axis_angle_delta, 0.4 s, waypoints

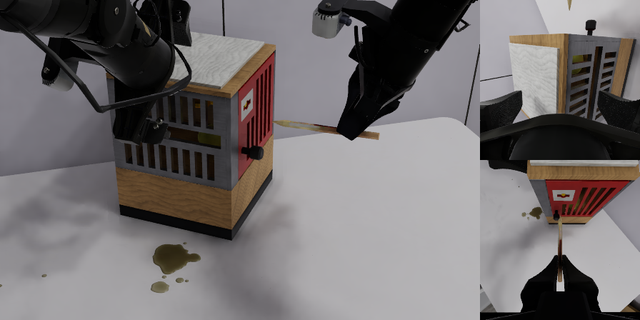R 376 -225 156, 28 33 -90, 77 -64 1, 6. L 478 -53 183, 60 -46 -65, -52 39 -76, 100. Camera -233 103 509, 82 -27 -50, -32 -95 0

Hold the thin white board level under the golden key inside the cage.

right position: 1.5 0.9 1.0; rotation: 0.65 -0.69 0.31 1.0; gripper: 0.0
